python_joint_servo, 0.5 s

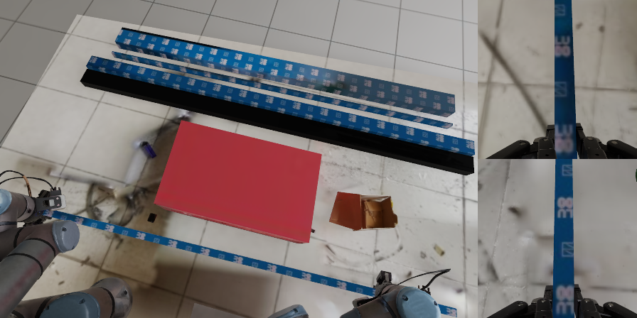R joints 40 -103 153 -150 -98 -144, 268 -491 51, 1 -22 -97, -100 -6 1, 25. L joints 115 -98 148 -145 -77 113, 204 627 51, -1 23 -97, 100 5 0, 25. Camera 277 -36 938, 32 9 -94, 28 -96 0
right.servo_j([0.699, -1.799, 2.665, -2.621, -1.714, -2.508])
right.gripper.move(0.025)
left.servo_j([2.015, -1.718, 2.580, -2.526, -1.351, 1.980])
left.gripper.move(0.025)

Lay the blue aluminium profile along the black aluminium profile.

right.servo_j([0.698, -1.922, 2.606, -2.439, -1.714, -2.508])
right.gripper.move(0.000)
left.servo_j([2.015, -1.824, 2.526, -2.366, -1.351, 1.979])
left.gripper.move(0.000)
